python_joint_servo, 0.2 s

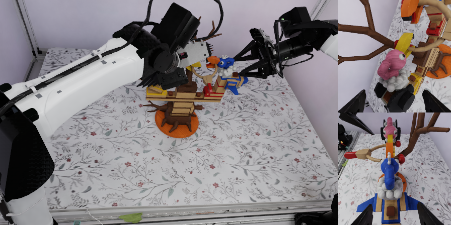R joints 19 120 120 -65 -53 -60, 412 -134 270, 3 85 -53, 100 -2 2, 64. L joints -45 101 100 -42 -16 40, 374 87 294, 70 -31 -64, -71 -33 -62, 80. Camera -122 206 699, 62 -18 -77, -10 -98 15
right.servo_j([0.335, 2.090, 2.102, -1.131, -0.933, -1.042])
right.gripper.move(0.064)
left.servo_j([-0.787, 1.759, 1.743, -0.741, -0.286, 0.690])
left.gripper.move(0.080)

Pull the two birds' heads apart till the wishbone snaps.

right.servo_j([0.339, 2.080, 2.084, -1.118, -0.985, -1.027])
right.gripper.move(0.065)
